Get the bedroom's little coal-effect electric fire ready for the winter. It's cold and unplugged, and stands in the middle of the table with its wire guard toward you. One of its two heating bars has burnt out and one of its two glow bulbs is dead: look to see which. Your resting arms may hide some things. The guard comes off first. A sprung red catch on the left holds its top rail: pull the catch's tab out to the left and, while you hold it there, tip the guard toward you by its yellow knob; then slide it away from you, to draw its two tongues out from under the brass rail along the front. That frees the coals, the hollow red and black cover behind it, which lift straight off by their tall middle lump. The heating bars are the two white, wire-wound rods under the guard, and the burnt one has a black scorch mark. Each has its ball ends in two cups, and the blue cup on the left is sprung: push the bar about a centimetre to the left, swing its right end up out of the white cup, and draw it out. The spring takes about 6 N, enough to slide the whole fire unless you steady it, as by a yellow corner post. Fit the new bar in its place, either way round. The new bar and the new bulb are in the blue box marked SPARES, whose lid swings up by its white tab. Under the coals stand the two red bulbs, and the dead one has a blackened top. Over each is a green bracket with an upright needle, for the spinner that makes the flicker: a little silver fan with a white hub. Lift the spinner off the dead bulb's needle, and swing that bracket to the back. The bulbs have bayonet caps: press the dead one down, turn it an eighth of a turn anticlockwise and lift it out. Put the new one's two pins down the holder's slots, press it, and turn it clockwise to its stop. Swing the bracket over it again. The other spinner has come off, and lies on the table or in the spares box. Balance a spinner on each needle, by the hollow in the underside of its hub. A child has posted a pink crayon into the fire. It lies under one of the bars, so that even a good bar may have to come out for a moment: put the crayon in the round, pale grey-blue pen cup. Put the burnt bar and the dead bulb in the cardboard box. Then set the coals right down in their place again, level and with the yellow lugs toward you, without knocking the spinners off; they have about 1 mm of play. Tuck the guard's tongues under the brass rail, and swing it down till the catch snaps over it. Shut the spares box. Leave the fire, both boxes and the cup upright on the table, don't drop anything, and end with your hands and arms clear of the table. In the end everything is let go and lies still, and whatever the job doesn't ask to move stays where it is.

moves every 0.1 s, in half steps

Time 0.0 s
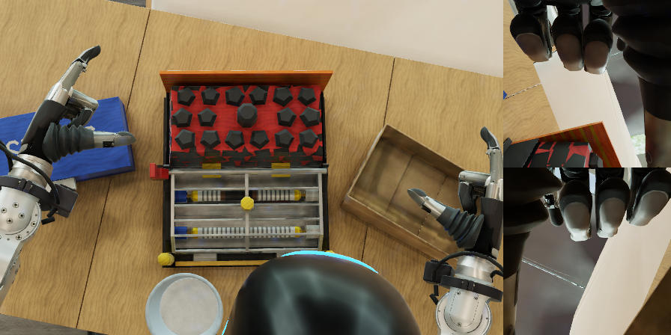C581 R566677281437522574427513433086e560673193 L470672299592523530468506594089e433648222

R474502494503484488489 L495504493507504512495
R447504490507466477489 L489508486514508527495
R429504486509454467484 L483512476521514544495
R423504485509450464490 L480512473527518551500
R424504483509450462485 L481512471529520554500
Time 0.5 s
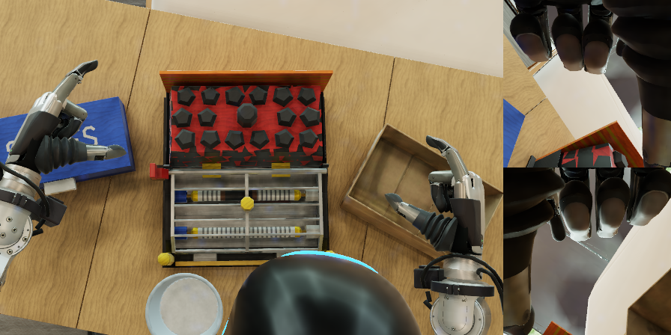C581 R555677279424532557450529418063e563671193 L466674295587541528475489596083e431645220

R422506482509450464490 L481512471530520557500
R424506483509452464487 L481512471530520557494
R424506483509452462492 L480514468528520556494
R426506484508456460490 L482512469528522556494
R427506485507458459494 L482514469528520556500
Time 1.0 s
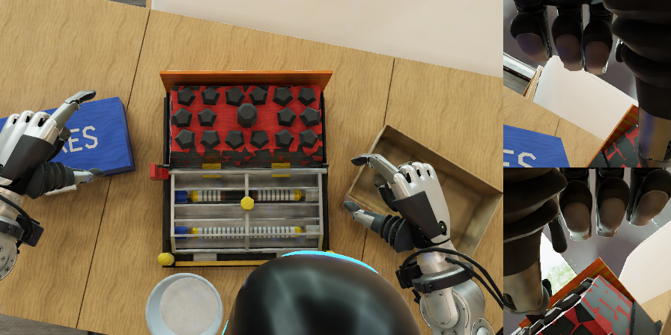C581 R539678276420551532492543410042e568669197 L462677289568567528498463593074e428640217

R427504485505460458493 L481516471529522554500
R426504487504460455500 L479518470529522554500
R426506487503464453500 L475522470528522556495
R429506486504466451500 L472526471529522554495
R429506486505470449500 L467544473529524550500
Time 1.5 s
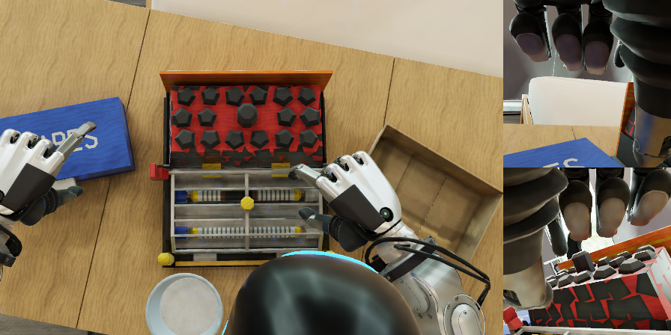C581 R523677274436576513533543416036e570668205 L458681283544582537529448581068e427637215

R431508487505470449500 L461560475528528547500
R431508487503472448500 L459572478518526536500
R432510485503472448500 L467570482511524523500
R446518487500478458500 L477548484503514512500
R462526491501484467500 L484530483497506507500
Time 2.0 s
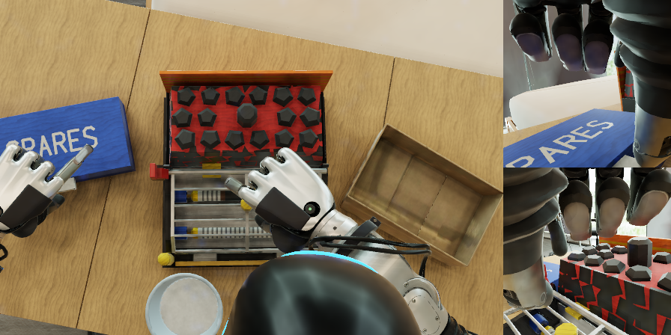C581 R508678271464593506563529428036e567670218 L452692280535584541551446567068e428640220

R484536497498492481500 L491512487
R497536505500496491500 L495506493
R504526506 L494506495
R502510505 L495504496
R500500504 L494506495
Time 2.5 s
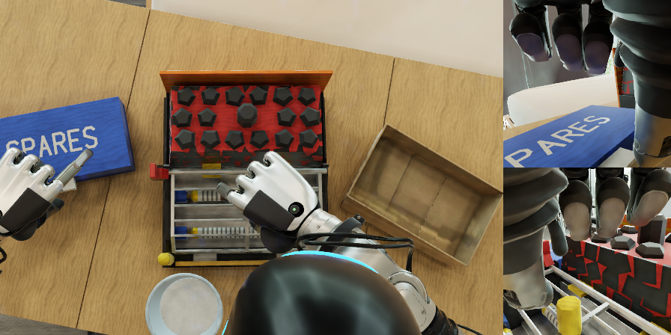C581 R507684271470595505567524430036e566671219 L452692280535585541551447567068e428640220

R500500504 L495504496
R500498504 L495504496
R500498504 L495504496
R500496504 L495504497
R500496504 L495504496
R500496504 L495504497
R501498503 L495504497
R501496503 L495504497
R500498504 L495504496
R501498503 L495504496
R501498503 L496502498
R501496503
R501496503
R501498503 L496502498
R501498503 L496502498
R501498503
R501498503
R501498503
R501498503 L497516501
L496530505504500502500
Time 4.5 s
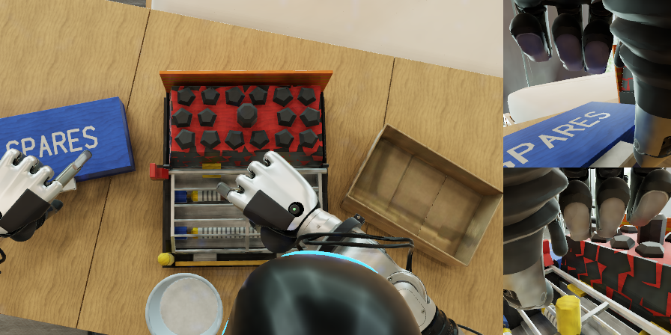C581 R507684271470595505567525430036e566671219 L451694280534585541552447567068e428641221

L495540506
L496544503
L493518510498500504493
L491490518496498503493
L491458522496496503485
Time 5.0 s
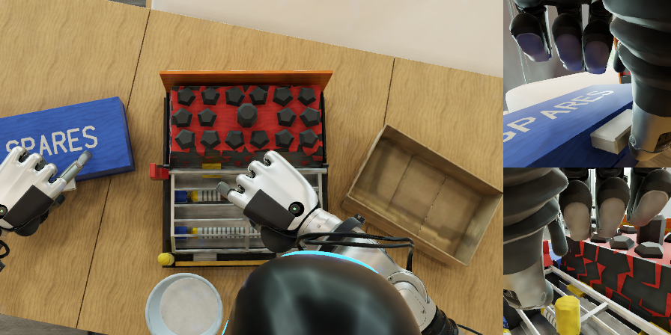C581 R507684271470595505566525430036e566671219 L450698281532586539554450568058e430643224

L490436531497490501488
L490426544498486504482
L489428555498482504488
L488438565493478505486
L485444568489474508492
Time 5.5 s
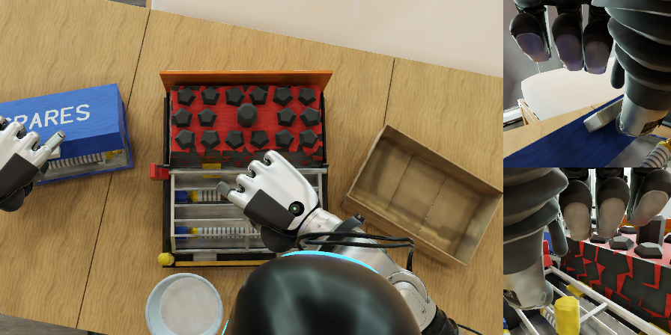C581 R507684272470595505566525430036e566671219 L447687289523591535550458576029e426636223

L484456570482472509493
L485460573480470510500
L485468577475468510500
L484474574472468511500
L483488572470470508500
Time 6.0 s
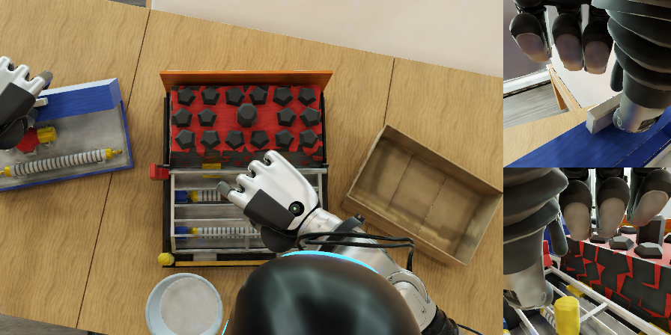C581 R507684272470595505566525430036e566671219 L445681304508598520536479591024e427633232

L480498568467470508500
L477510566467472508500
L475516561467472508500
L476524553469476505500
L479530543470478503500
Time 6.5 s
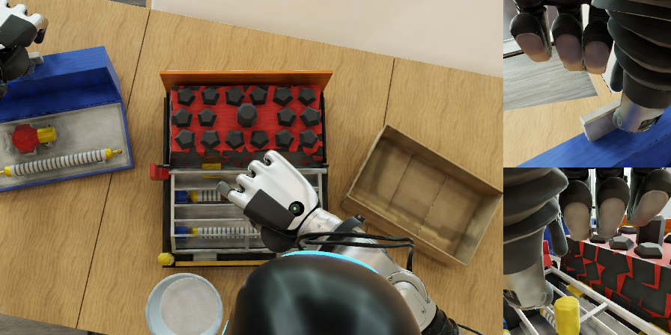C581 R507684272470595505566525430036e566671219 L443683318501600500521499598024e434634248

L482524524479486503500
L485516508487492505500
L491506500494498504500
hold
L504484497
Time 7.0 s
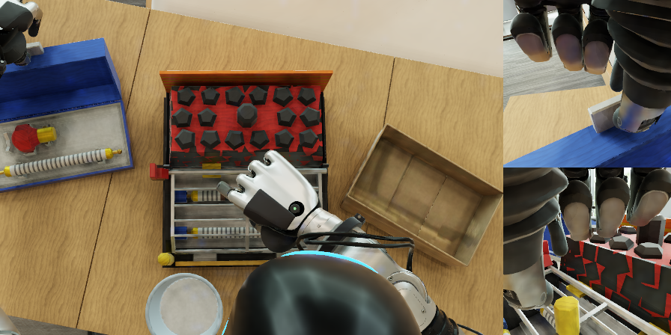C581 R507684272470595505566525430036e566671219 L440685321500600491515509598024e439633254

L504464495
L509442491501500498507
L512424494505500494507
L519440460510500478500
L523462425514498467500
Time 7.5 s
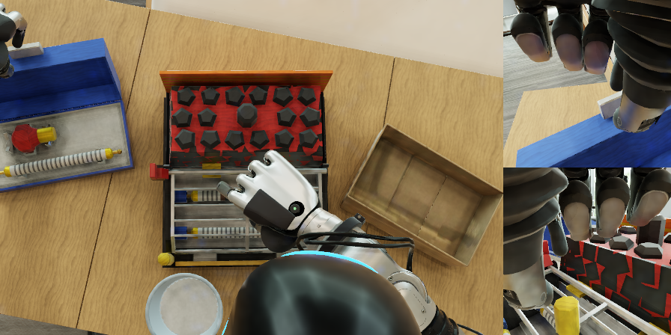C581 R507684272470595505566525430036e566671219 L437679312502599487513512598025e432630245

L532474398517498455496
L543466403526500450500
L538464403527500449500
L533466405527498449500
L530468428525500459500
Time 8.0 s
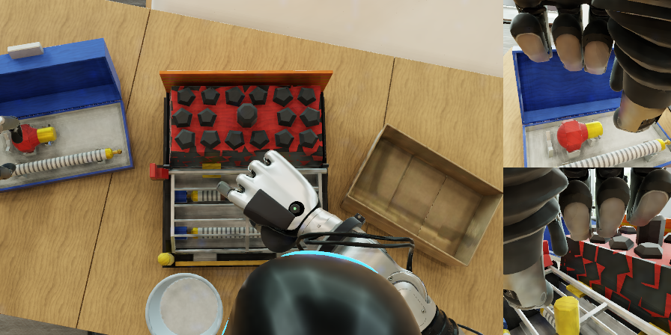C581 R507684272470595505566525430036e566671219 L439680286531595495510502599025e423627219

L525472454521502470500
L516476486515502483500
L508484497509500491500
L504488506504500495500
L502490505
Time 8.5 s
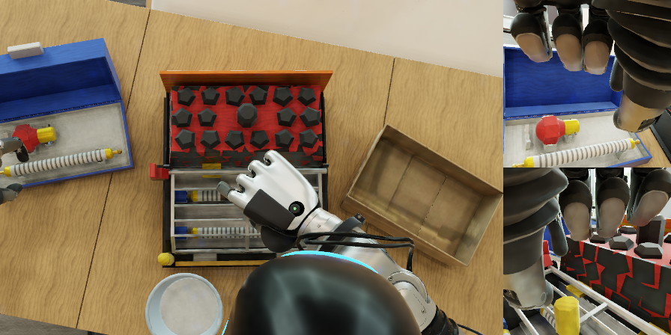C581 R507684272470595505566525430036e566671219 L442677279542591502511493599025e423626212

L499492506
L499492506
L499492506
L499492506
L499492506
L499492506
L499492506
L499492506
L499492506
L506492510509502518500
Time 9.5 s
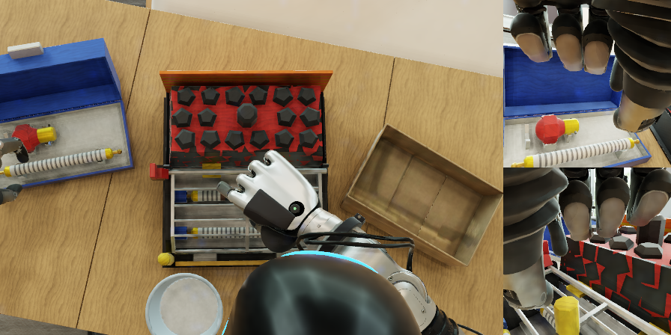C581 R507684272470595505566525430036e566671219 L442677279543590501511493599025e423626212

L515492514516506536500
L522492519520512554500
L520494519520512559500
L523496516519510553507
L529496514517506548507
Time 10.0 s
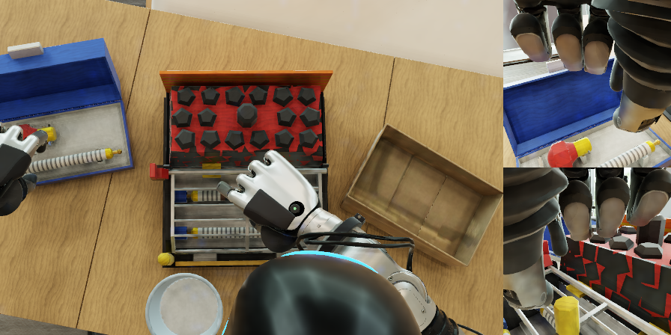C581 R507684272470595505566525430036e566671219 L448677282510599510522488597025e423627214

L541496511513500537506
L552496507510496529505
L571496501505486509500
L583496494500480496500
L601498489493470477500
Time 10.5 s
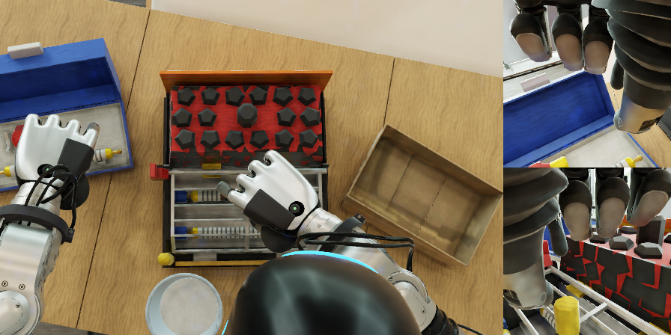C581 R507684272470595505566525430036e566671219 L463676284499599513517488598028e428638223

L610496484489466468500
L595504484491470469500
L571512486493476477500
L534524490498486490500
L517528497503494495500
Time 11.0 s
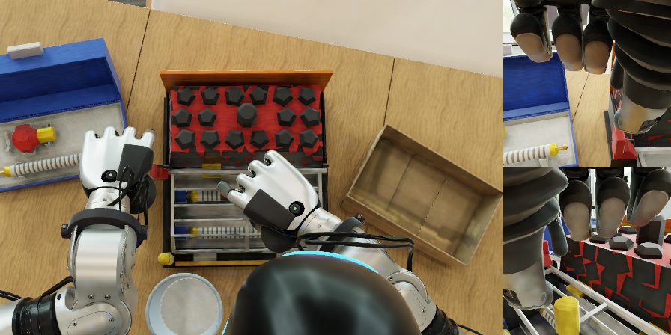C581 R507684272470595505566525430035e566671219 L479679282514599507496493600028e441653231

L506518501
L510508498
L512498499
L512496499
L510496498
L509494500
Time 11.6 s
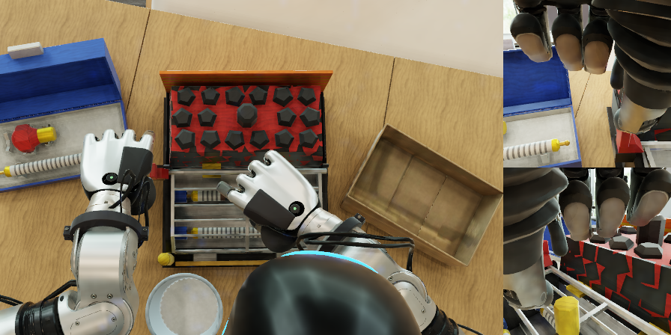C581 R507684272470595505566525430035e566671219 L478682282514599508495493600028e441654229

L512494499
L512494499
L509494500
L511492501
L511492501
L511494501
L511492501
L511492501
L511492501
L511492501
L511492501
L508492502
L508492502
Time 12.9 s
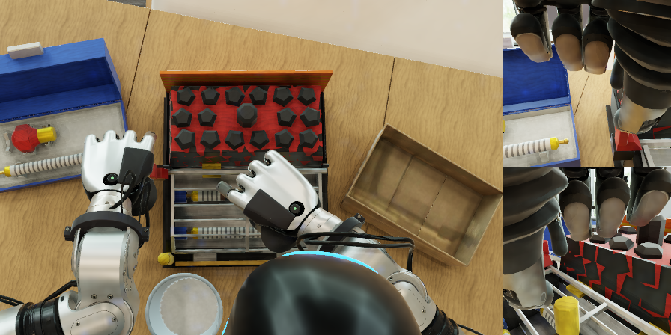C581 R507684272470595505566525430035e566671219 L479682282514599507496493600028e441654229

R501508503 L508500502
R501518503 L511508501
R501526503 L509516500
R502530501 L508520497503502499500
R502530501 L508520497
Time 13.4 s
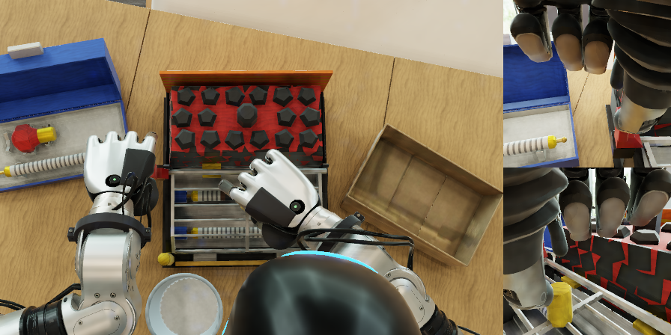C581 R508687273470595506566525429035e566671218 L479684282514599509495491599028e442655228

R500530500 L510520498
R500532500 L510520498502504501500
R500532500499498497500 L511520496
R499520497 L511514496
R497510496 L511506496
